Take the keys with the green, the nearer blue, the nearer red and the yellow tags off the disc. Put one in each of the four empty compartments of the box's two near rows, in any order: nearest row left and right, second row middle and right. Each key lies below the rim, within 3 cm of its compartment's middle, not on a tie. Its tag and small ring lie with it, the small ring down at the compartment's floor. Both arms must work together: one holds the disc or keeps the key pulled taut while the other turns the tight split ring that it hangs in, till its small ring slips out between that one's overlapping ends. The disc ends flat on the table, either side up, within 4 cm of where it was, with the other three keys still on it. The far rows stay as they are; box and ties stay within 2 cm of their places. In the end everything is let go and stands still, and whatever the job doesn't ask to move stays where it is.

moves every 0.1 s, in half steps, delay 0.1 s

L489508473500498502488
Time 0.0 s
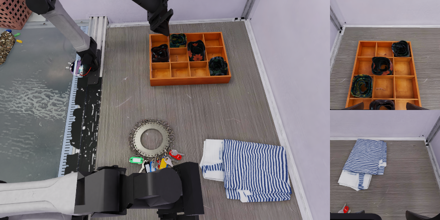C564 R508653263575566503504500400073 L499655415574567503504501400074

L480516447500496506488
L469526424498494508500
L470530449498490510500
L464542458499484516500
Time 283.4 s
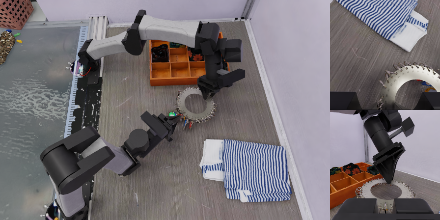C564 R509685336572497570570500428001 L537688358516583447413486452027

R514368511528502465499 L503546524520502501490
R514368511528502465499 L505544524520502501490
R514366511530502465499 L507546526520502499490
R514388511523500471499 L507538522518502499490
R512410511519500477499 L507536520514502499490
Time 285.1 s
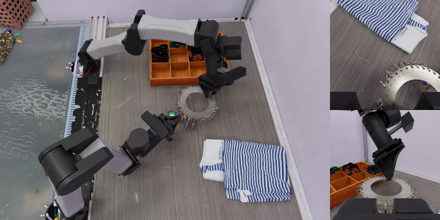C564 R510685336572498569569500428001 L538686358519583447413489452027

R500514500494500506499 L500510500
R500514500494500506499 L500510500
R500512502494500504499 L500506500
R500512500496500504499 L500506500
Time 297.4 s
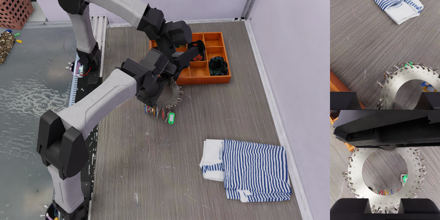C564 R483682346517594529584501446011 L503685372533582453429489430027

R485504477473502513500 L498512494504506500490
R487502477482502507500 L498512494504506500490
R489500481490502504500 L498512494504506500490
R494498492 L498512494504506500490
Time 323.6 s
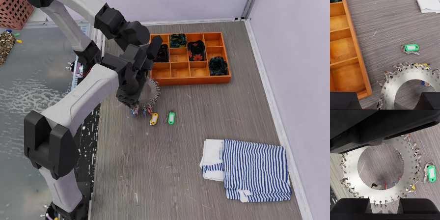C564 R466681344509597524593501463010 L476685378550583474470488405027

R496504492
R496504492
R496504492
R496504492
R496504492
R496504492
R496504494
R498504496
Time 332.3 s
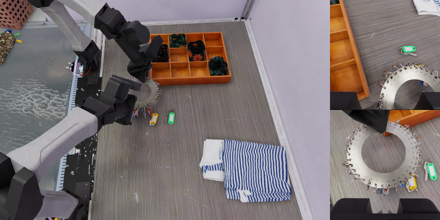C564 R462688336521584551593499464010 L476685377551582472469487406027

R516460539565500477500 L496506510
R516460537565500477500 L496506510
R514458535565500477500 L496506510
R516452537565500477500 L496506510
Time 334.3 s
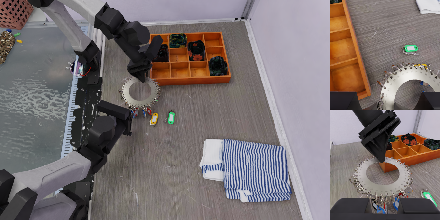C564 R464688341535532588593498463010 L476685378550582474470488405027

R500484506
R502484506
R502484506
R502484506
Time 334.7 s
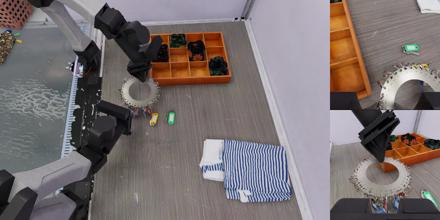C564 R464688341535532588593499463010 L476685378550582474470488405027

R502484506
R502484506
R502484506
R502484506
R502488504
R500494502
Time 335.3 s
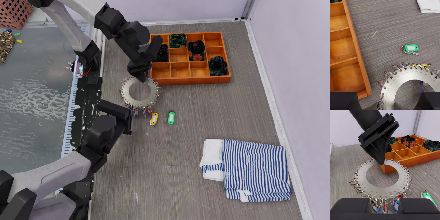C564 R465686341535530588593500463010 L476685378550583474470488405027

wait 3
R502502496
R506502494
R508502492
R512502491
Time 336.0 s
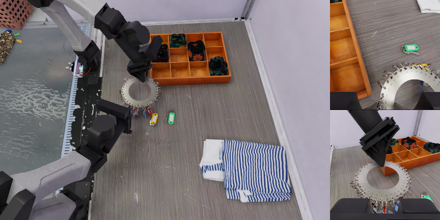C564 R465686341535529589593500463010 L476685378550583474470488405027

R510504496
R508506502
R506508506
R508514508
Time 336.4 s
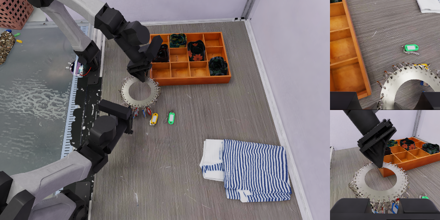C564 R466685341535528589593500463010 L476685378550583474470488405027

R508518508
R508516508
R508510506
R512506503
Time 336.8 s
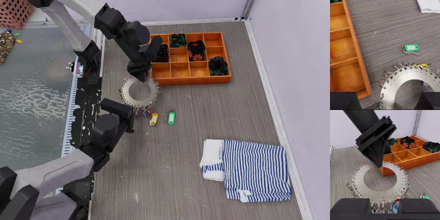C564 R467686342535530589593501463010 L476685378550583474470488405027

R512506501
R514508497
R512510495
R508508492
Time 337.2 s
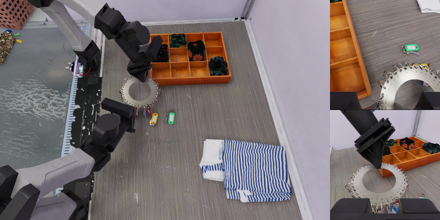C564 R468685342535529589593501463010 L476685378550583474470488405027

R503506488
R499506484
R497504484484498505500
R495508482467496510500
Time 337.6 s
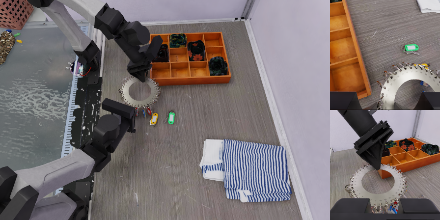C564 R468684342535528589593501463010 L476685378550583474470488405027

R493514484453496516500
R491520482445494517500
R483538473439494521500
R480552463433496523500
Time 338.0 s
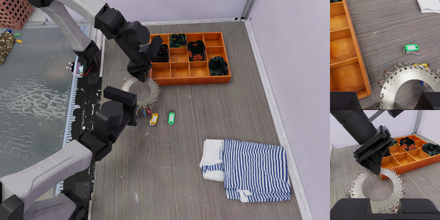C564 R470677344532540586594500465010 L476685378550583474470488405027

R478562463431494525500
R476564459429494525500
R480560461429496523500
R482554463431496521500
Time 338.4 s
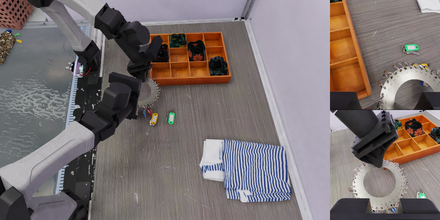C564 R469677344525562575595501468010 L476685378550583474470488405027

R484548465431496521500
R486546465431496519500
R488542463433496519500
R486540463433494519500
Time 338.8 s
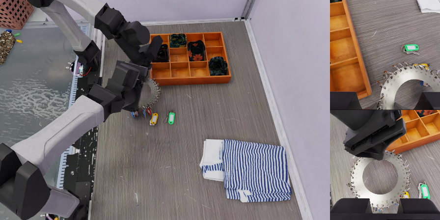C564 R469678345518580557595501469010 L476685378550583474470488405027

R486538461433494519500
R486534461433494519500
R484532457447496514500
R484530455459496510500
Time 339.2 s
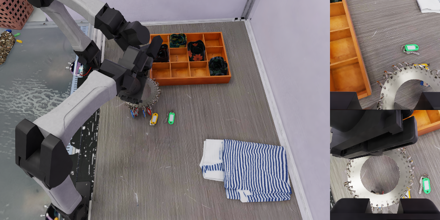C564 R469679347511592537595501470010 L476685378550583474470488405027

R484526455472496507500
R491522470480496503500
R497522482486496501500
R499520486488496501500
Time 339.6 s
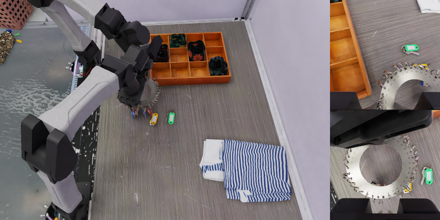C564 R467679343507596528595501470010 L476685378550583474470488405027

R499520488488496501500
R499520488488496501500
R500520490488496501500
R500520490490496500500
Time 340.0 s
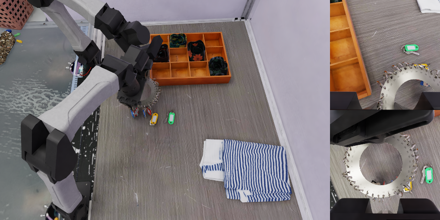C564 R467679342507596527595501470010 L476685378550583474470488405027

R500522490490496500500
R500522490490496500500
R500522490490496500500
R500522490490496500500
R500522490490496502500
R500522490490496502500
R498522490490496502500
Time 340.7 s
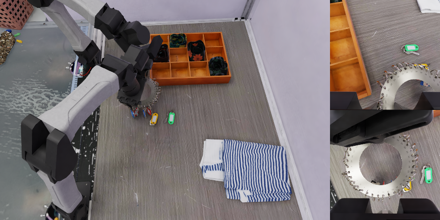C564 R467679342507596527595501470010 L476685378550583474470488405027

R498520492490498502500
R498518490490498502500
R498518492492498502500
R498516492492498502500
R498516492492498502500
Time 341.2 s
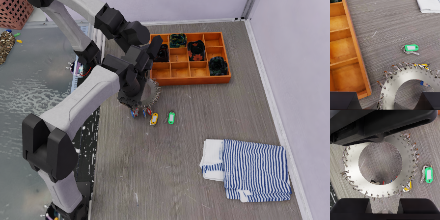C564 R467680342507596526596501471010 L476685378550583474470488405027

R498516492492498502500
R498516492492498502500
R498516492492498502500
R498514494494498500500
R498510496
R498504498
R498504498
